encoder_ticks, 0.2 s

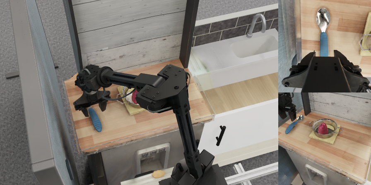R joints 33 17 14 0 55 26, 284 182 62, 2 0 -100, 10 -100 0, 37. Camera -283 225 897, 56 -18 -81, -30 -96 0
2422,2242,2206,2053,2670,2349,37

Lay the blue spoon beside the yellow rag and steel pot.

2425,2258,2202,2058,2669,2347,36
